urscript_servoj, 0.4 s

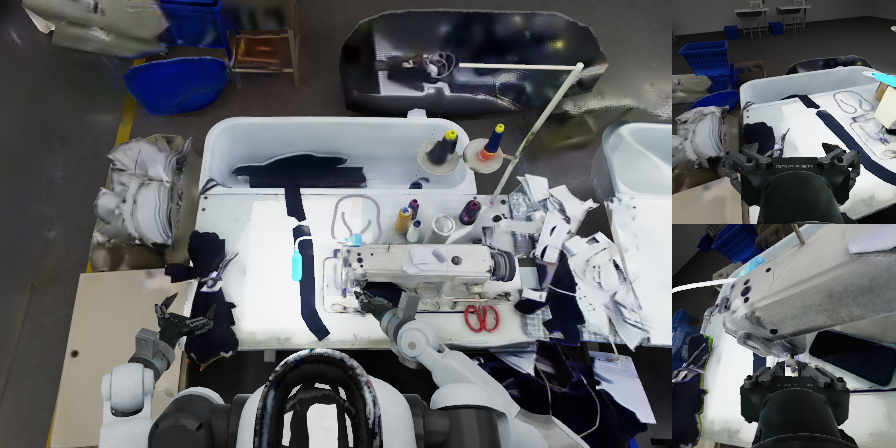R joints -80 46 -7 122 80 -17 35, 350 -75 98, 57 42 -70, -1 -85 -52, 19. L joints 129 -71 -73 -136 -27 30 30, 302 343 241, 79 -21 -58, -27 -96 -2, 102. Camera 7 -23 1416, 39 1 -92, 0 -100 -1
servoj([-1.3928, 0.8044, -0.1209, 2.1273, 1.3994, -0.3006, 0.6130]) # right
rq_move(207) # right
servoj([2.2511, -1.2377, -1.2824, -2.3694, -0.4710, 0.5163, 0.5216]) # left
rq_move(0) # left

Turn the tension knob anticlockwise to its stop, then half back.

servoj([-1.2882, 0.9751, -0.2548, 2.1742, 1.2555, -0.4648, 1.0314]) # right
rq_move(222) # right
